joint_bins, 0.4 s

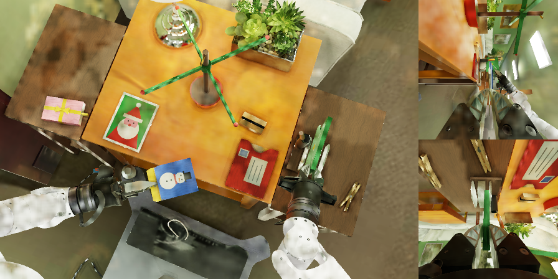R joints -40 -25 -4 -108 -96 4 43, 510 -234 157, 80 3 -60, -4 100 0, 12. L joints 78 -41 -7 -57 -123 9 -74, 300 147 94, 58 -82 0, 0 0 100, 2. Camera 224 -60 1336, 20 9 -98, 39 -92 0

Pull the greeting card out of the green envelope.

126 125 127 133 126 131 126 0 128 128 128 128 128 128 128 0
